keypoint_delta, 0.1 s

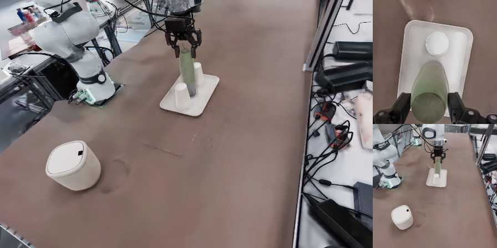R -56 437 778, 0 100 1, 97 0 -26, 50. Camera 651, -9 75 66, 99 12 0

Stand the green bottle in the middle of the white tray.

R499503498489500502513499495
